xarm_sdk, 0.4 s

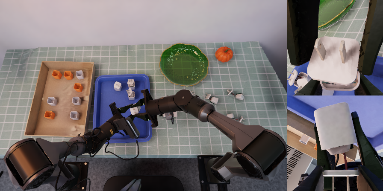R 222 20 158, 8 77 -63, -88 -24 -42, 30. L 241 37 109, 65 -63 -42, -74 -42 -52, 31. Camera -3 -2 900, 36 -1 -93, -4 -100 0
right.set_servo_cartesian([221.8, 20.2, 158.2, -146.5, 41.0, -51.1])
right.set_gripper_position(255)
left.set_servo_cartesian([241.1, 36.6, 108.9, -129.1, -48.4, -103.0])
left.set_gripper_position(264)

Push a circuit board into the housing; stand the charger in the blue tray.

right.set_servo_cartesian([227.4, 18.2, 151.1, -147.2, 41.0, -52.2])
right.set_gripper_position(0)
left.set_servo_cartesian([239.2, 35.3, 108.4, -128.9, -48.5, -103.0])
left.set_gripper_position(0)
